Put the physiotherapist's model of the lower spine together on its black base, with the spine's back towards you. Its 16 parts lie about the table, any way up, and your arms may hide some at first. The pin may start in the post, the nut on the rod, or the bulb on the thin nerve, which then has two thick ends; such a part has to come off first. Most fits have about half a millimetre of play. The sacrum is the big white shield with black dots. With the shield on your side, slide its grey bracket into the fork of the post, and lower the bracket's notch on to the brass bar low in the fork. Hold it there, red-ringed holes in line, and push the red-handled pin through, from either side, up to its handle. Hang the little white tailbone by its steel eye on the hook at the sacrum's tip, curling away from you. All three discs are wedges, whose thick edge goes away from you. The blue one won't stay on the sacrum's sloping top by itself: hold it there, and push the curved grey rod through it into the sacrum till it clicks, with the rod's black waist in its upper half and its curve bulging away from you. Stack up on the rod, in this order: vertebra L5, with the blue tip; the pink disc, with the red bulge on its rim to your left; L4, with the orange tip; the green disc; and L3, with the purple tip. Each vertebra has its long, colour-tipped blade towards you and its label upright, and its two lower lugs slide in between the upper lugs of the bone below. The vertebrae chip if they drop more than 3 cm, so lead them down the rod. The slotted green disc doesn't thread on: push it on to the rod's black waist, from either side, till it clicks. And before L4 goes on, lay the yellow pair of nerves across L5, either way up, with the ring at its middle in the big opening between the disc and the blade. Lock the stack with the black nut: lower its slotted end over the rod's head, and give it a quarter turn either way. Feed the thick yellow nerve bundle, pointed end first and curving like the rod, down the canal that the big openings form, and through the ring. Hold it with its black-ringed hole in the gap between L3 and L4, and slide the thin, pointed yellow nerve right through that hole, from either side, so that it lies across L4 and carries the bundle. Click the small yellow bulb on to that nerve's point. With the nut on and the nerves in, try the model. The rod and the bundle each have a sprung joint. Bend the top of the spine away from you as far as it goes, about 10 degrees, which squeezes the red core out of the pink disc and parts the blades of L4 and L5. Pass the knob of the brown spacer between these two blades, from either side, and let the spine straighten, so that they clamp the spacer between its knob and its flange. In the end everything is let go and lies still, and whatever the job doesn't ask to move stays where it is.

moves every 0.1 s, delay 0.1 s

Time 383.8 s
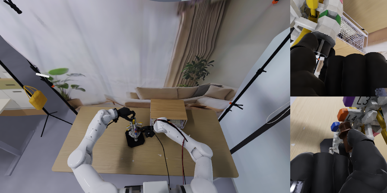C548 R497760385411517543493403524012e598724323 L477739402563570467545502590029e410708308

L500501502497500499490
L500501502497501499490
L500501502497501500490
L500501502497500500490
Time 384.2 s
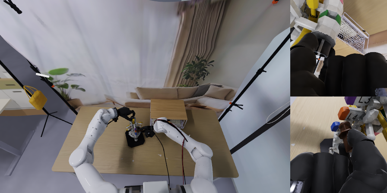C548 R497760385411517543493403524012e598724323 L476739403564568464545505589028e412707310

L500501502497500499490
L500501502496500499490
L500501502496500499490
L500501502
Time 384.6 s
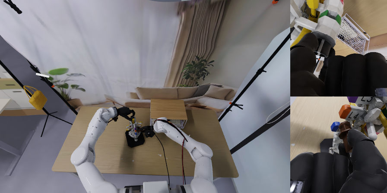C548 R497760385411517543493403524012e598724323 L476739404565565461545509589028e414707312

L500502502497501500490
L501502502496500500490
L500502502497500499490
L500502502497500499490
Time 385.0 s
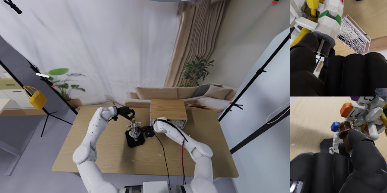C548 R497760385411517543493403524012e598724323 L476740405566563459545511589028e416707314

L500502502497500500490
L500502502497500500490
L500502502496500499490
L500502501
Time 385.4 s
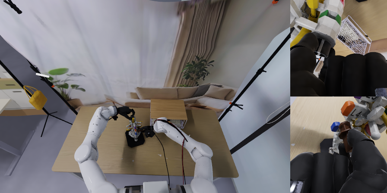C548 R497760385411517543493403524012e598724323 L476740406567560456545515588028e418706315

hold
hold
hold
R498500500499501500491
R497500500498500501491
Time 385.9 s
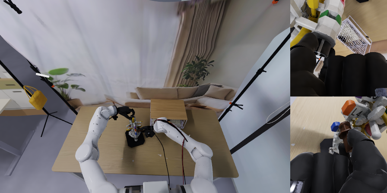C548 R497760385412517543493403524012e597724324 L476740406567559456545515588028e419706316

R494500499
R493500499
R491499498
R492499498
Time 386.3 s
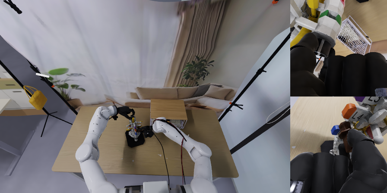C548 R494760384411517543494404526012e596724324 L476740406567559456545515588028e419706316

R495500499
R495500498
R494500498e499495503
R495500498e499494503
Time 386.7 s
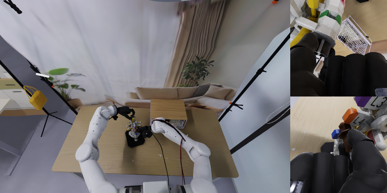C548 R492760384411517543494404526012e595724325 L476740406567559456545515588028e419706316

R497502498
R499504498
R499503498
R499501499
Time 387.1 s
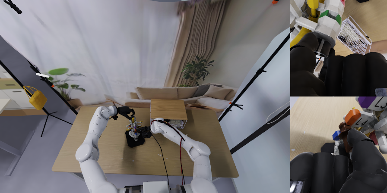C548 R491761383411517543494403525012e594723325 L476740406567559456545515588028e419706316

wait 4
L500500499501501501490
L500500498502501501490
L501500498503500501490
L501500498503500501490
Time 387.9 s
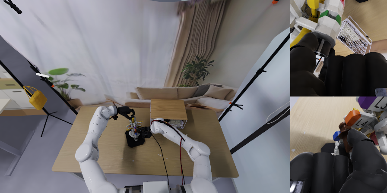C548 R491761383411517543494403525012e594723325 L476740406566561457545514588028e418706315

L501500497503500501490
L501500497503500500490
L501500497503500500490
L500500498
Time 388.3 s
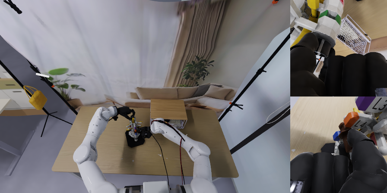C548 R491761383411517543494403525012e594723325 L476740405565564459545510589028e416707314

L500500498502500501490
L501500498503500501490
L501500497503500500490
L501499497503500500490
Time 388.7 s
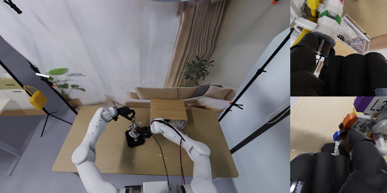C548 R491761383411517543494403525012e594723325 L477739404564566461545508589028e414707312

L501500497503500501490
L501500497
L501500497503500500490
L500500498503500500490
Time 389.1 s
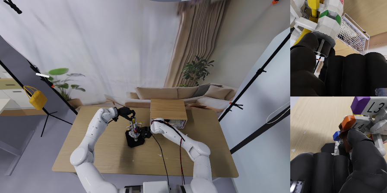C548 R491761383411517543494403525012e594723325 L477739403563569464545505589028e412707310

Re502495502 L500500497502500500490
Re502494502 L501500497503500501490
L501500497503500501490
L501499497503500500490
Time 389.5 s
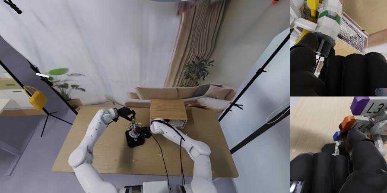C548 R491761383411517542494403525012e595722326 L477739403562571467545502589028e411707309

L501499497
L501499497502500500490
L501499498502500500514
L501499498
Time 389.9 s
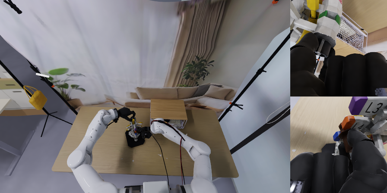C548 R491761383411517542494404526012e595722326 L477739402562572469545500590029e409707308

L501499499501501500496
L501498500501501500492
L501498500
hold
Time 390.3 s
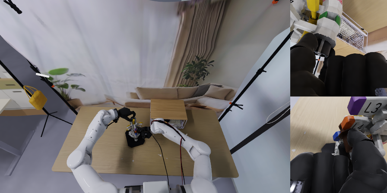C548 R491761383411517542494404526012e595722326 L477739402562572469545500589030e409707307

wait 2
L499500501500500500508
L498501501500500500508
L497502501500499500511
L496503502500499499509
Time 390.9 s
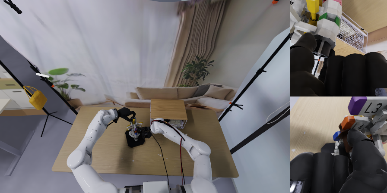C548 R491761383411517543494403525012e595722326 L477740402561573469545500589037e409707308

R500500499499500500514 L491494504500500499505
L487485506
R500499498500500500511 L485477510
R500498495 L486473511
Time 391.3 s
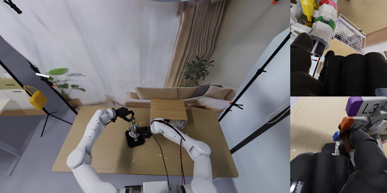C548 R491761383411517543494404526019e596722325 L472737403561572467546502589041e410706308

R506494489 L487473510
R511491484 L487475509
R514488483 L493483506
R512489484 L499490504
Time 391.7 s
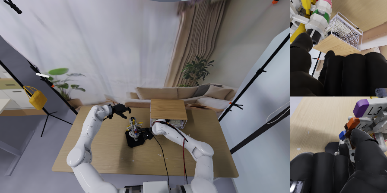C548 R495758378411518543493404526019e600721324 L466731406561572468545501589041e410703310

R510491487 L502494501
R507494491 L502494501
R506495492 L502494501
R505495493 L502494501
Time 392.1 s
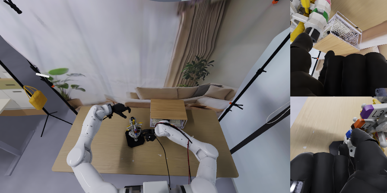C548 R499755374411517543494404526019e605720321 L466731406561572468545501589041e410703310

R504495493 L502494501
R504496494 L502494501
R504496494 L501496501
R504496495 L501498501
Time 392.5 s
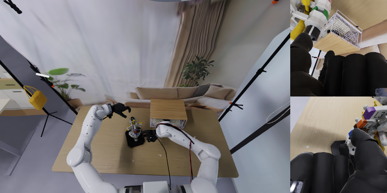C548 R501753372411517543493404526019e608719320 L467729406562572469545500589041e410703310

R504496495
R502498497
R500499498e503495500
Re502495501
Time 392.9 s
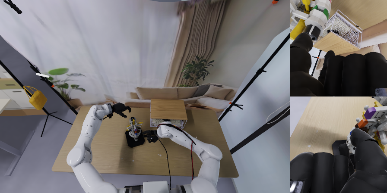C548 R502753371411517543494404526020e609719319 L467729406562572469545500589041e410703310

hold
hold
hold
hold
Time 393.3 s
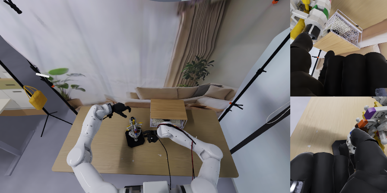C548 R502753371411517543494404526020e610718320 L467729406562572469545500589041e410702310

hold
hold
hold
hold
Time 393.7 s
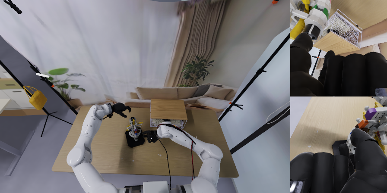C548 R502753370411517543494404526020e610718320 L467729406562572469545500589041e410702310

hold
hold
hold
hold
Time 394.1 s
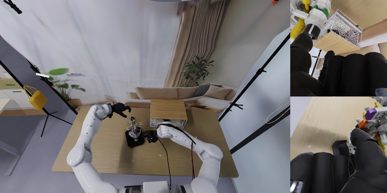C548 R502753370411517543494404526020e610718320 L467729406562572469545500589041e410702310

hold
hold
hold
hold
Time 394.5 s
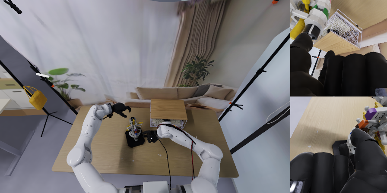C548 R502753370411517543494404526020e610718320 L467729406562572469545500589041e410702310

done
